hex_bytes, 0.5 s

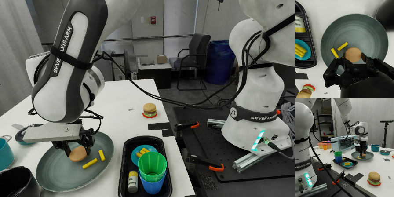R -262 410 362, 0 100 0, -100 0 -7, 64. Camera 449, -2 48 88, 100 4 0

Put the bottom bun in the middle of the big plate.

7FA7FB83F800800800620
